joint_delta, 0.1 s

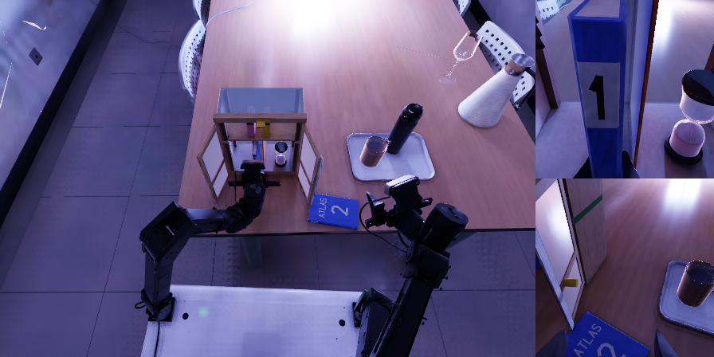R joints -30 42 53 -38 -48 -21, 258 -303 290, 88 34 -34, 36 -93 0, 53. L joints -45 114 60 43 -43 -8, 442 35 118, 98 0 -18, 0 -100 0, 14. Camera -100 -38 962, 51 3 -86, 3 -100 -2

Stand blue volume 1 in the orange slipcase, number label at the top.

R500500500500500500501 L509509513503510503486
